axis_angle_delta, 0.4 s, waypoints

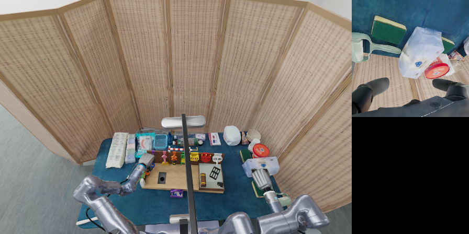R 310 -492 252, 41 -40 -82, 87 45 21, 64, tips -15 87 132, -23 144 135, -28 81 85, -45 82 78, -63 85 72. L 450 177 191, 0 -30 -95, 96 -27 9, 30, tips -4 92 121, 14 123 147, 16 84 79, 34 90 74, 51 88 66. Camera -105 22 1252, 69 -2 -73, -5 -100 -2

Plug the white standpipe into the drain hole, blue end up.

right position: 0.0 0.0 0.0; rotation: -0.78 0.60 -0.18 0.1; gripper: 6.8; thumb: 0.0 0.0 0.0; index: 0.0 0.0 0.0; middle: 0.0 0.0 0.0
left position: -2.0 -4.6 -6.2; rotation: -0.73 0.43 0.52 12.7; gripper: 0.0; thumb: 0.0 0.0 0.0; index: 0.0 0.0 0.0
